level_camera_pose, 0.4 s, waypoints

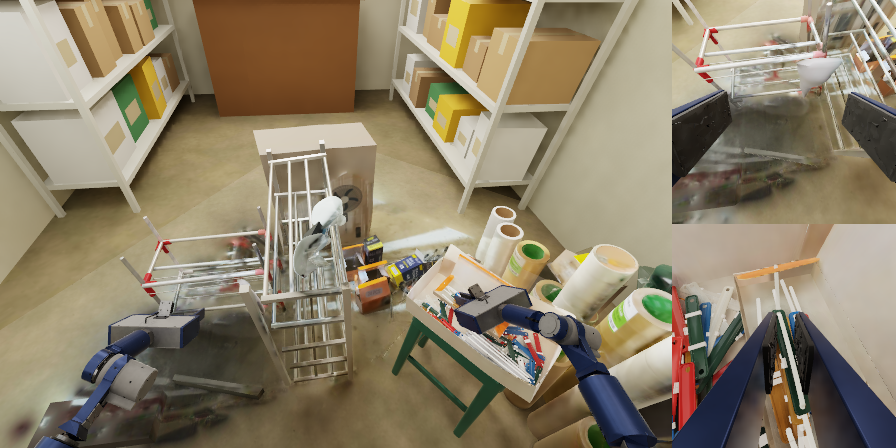R 371 768 525, -18 71 68, 90 -16 40, 13. L -384 744 454, -1 67 74, 100 2 -1, 86. Base. Camera 1243, 1 68 73, 100 -2 0
R593692381482571568590484540013 L404686364499567574600502499086 B500500500

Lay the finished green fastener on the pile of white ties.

R593692380483572567590484541000
